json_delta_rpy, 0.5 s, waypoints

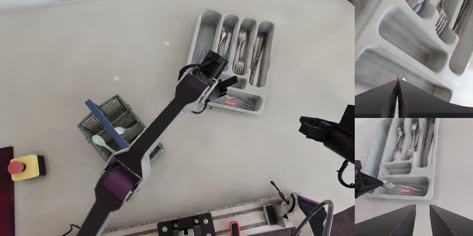R 226 -341 218, 64 11 -76, -27 -90 -35, 15. L 390 -188 74, 18 -50 -85, 4 -86 52, 2. Camera 147 -1 762, 26 -5 -96, -19 -98 0

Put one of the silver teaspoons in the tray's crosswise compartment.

{"right": {"position": {"x": 0.0, "y": 0.0, "z": 0.1}, "grip": 0.19}, "left": {"position": {"x": -2.6, "y": -1.7, "z": -20.2}, "rotation": {"roll": -0.6, "pitch": 1.8, "yaw": 0.9}, "grip": 0.00}}
